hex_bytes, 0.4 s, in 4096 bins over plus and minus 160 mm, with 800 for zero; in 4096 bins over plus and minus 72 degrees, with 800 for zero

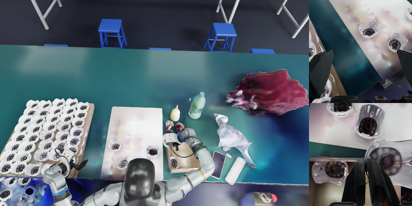R 115 1048 425, -52 85 -5, -13 -2 99, 4. L -360 948 321, 44 57 69, 85 -2 -52, 82. Camera 1180, 2 82 57, 100 -2 0

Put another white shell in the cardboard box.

7117486E17BD7BE856FFF800800800800800800000
